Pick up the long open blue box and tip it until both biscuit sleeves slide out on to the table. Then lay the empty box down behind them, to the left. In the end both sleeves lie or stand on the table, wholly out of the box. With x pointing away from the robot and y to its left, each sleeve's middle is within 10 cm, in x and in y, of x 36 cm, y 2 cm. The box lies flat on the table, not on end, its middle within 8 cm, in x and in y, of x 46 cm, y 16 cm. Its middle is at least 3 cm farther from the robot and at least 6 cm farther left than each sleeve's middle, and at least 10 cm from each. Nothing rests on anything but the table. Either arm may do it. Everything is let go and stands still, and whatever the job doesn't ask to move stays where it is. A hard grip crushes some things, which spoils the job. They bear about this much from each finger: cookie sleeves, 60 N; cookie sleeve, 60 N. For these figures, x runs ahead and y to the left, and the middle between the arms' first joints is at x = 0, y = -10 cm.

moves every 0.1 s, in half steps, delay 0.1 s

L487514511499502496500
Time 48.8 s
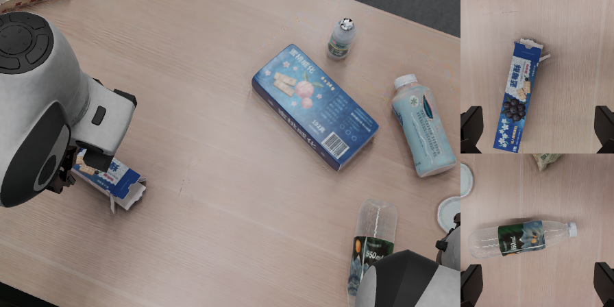C576 R567743270499600498467498406085e529658160 L452745314499600497464497407085e412656206

L474528523497506493500
L454554541495510487500
L445564553494512483500
L437572560493512481500
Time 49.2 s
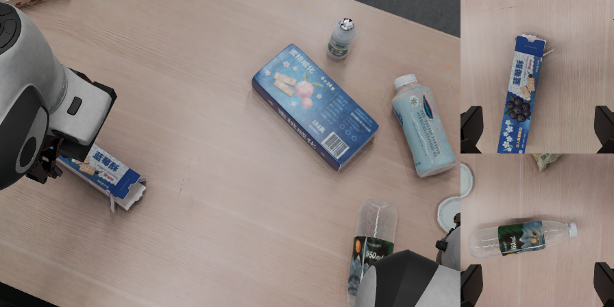C576 R567743270499600498467498406085e529658160 L446752319505600494458497409085e412654213

L436574563490514480500
L440576562490516478500
L442576561491516476500
L454572552494512483500
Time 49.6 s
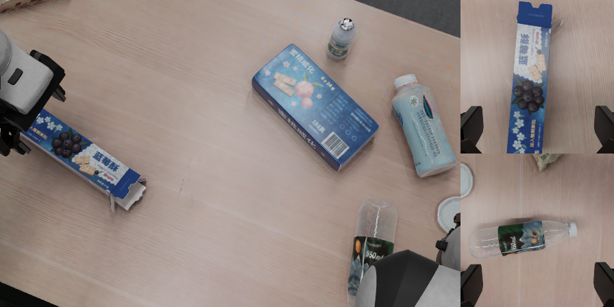C576 R567743270499600498467498406085e529658160 L432768331519597486448498414085e415650234

L464568541496508489500
L488560526497506493500
L495554515497504493500
L498536507500504494500
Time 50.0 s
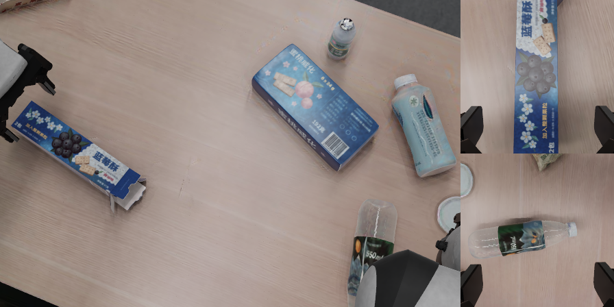C576 R567743270499600498467498406085e529658160 L426782337526595481443499418085e420650254

L498522507
L500506504
hold
hold
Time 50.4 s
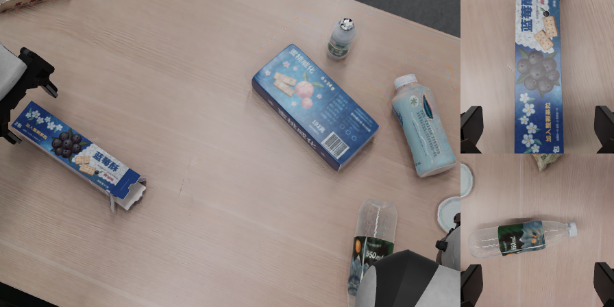C576 R567743270499600498467498406085e529658160 L425786338528594481442500418085e422652260

hold
L507530497
L514558492
L518578487
L517566489500498500500
L515548494
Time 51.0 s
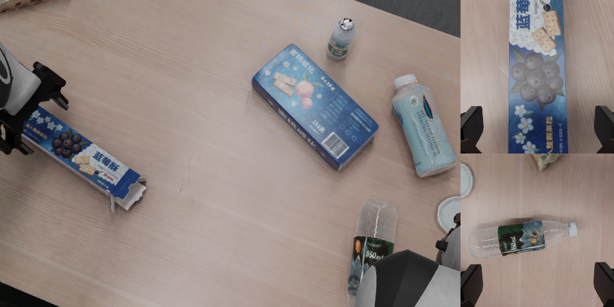C576 R567743270499600498467498406085e529658160 L428798336528594480442500418085e426654266

L507534497
L507530495
L507524495
L507524495
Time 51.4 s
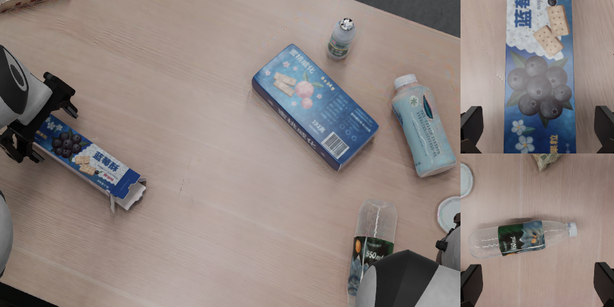C576 R567743270499600498467498406085e529658160 L430805335528594480443500418085e429656272

L505520496
L506516498
L504514499
L503516497
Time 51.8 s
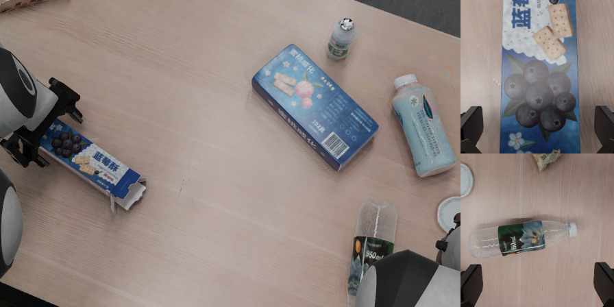C576 R567743270499600498467498406085e529658160 L431808334528594480443500418085e430658275

L503516497
L504512499
L502506499
hold
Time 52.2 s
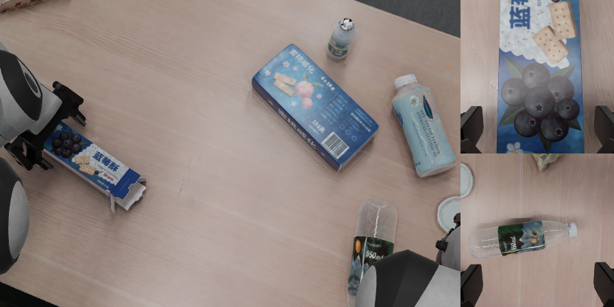C576 R567743270499600498467498406085e529658160 L432811334528594480443500418085e431659276

hold
hold
hold
L500500500500500500460
L500500500500500500460
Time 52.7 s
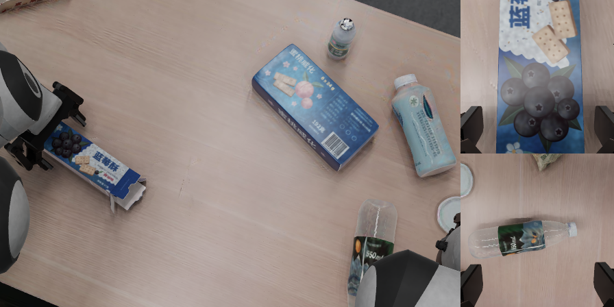C576 R567743270499600498467498406085e529658160 L432811334528594480443500418083e431659276

L500500500500500500460
L500500500500500500460
L500500500500500500460
L500500500500500500460
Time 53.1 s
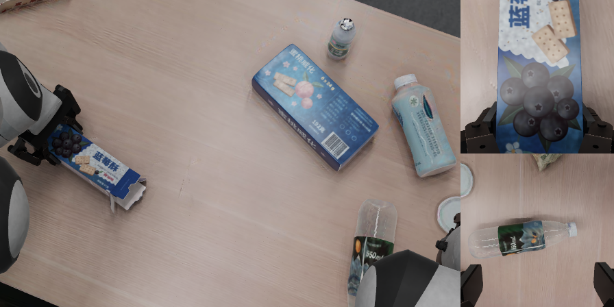C576 R567743270499600498467498406085e529658160 L432811334528594480443500418051e431659276

L500500500500500500460
L500500500500500500460
L502480499500500500460
L504462499
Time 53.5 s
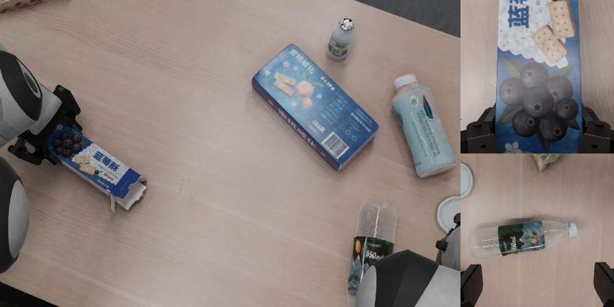C576 R567743270499600498467498406085e529658160 L432811334528594481443500418050e430658275

L516430496
L522414491
L544434485501500504490
L557462482503498507490
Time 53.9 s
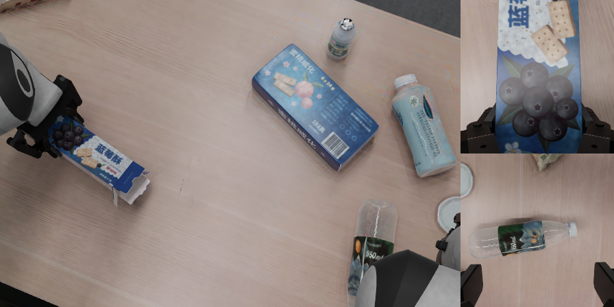C576 R567743270499600498467498406085e529658160 L436797333528594481443501418050e427653265

L554488484503498507490
L550494490507498512490
L545496489511498517490
L536498488509500514490
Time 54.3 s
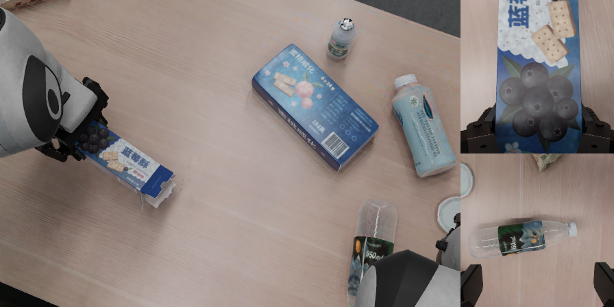C576 R567743270499600498467498406085e529658160 L448794331520597487444500417050e426651257

L527504492509500512490
L511506500510498515490
L519494493513498523490
L519482488516500524490
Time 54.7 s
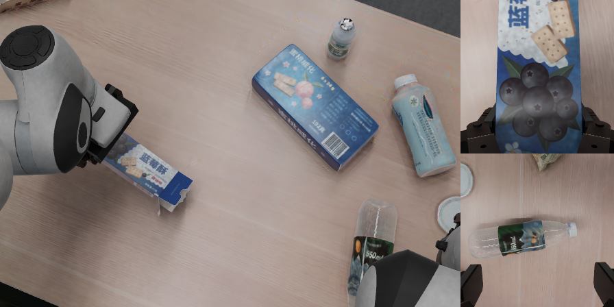C576 R567743270499600498467498406085e529658160 L453795329511599493444500417050e427650254

L507474491517500523490
L505478492515498522490
L509486490513498523490
L510484494514500520490
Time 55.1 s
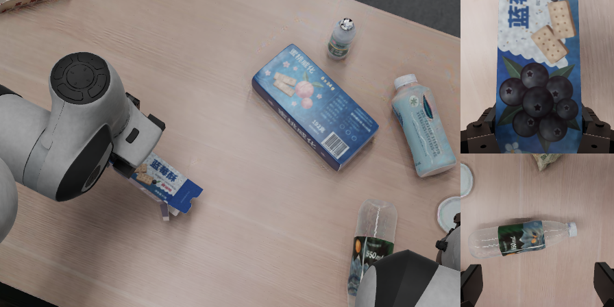C576 R567743270499600498467498406085e529658160 L456792327494600504444500417050e426649248

L506486493513500517490
L503488492510498515490
L500494496505498509490
L499496503
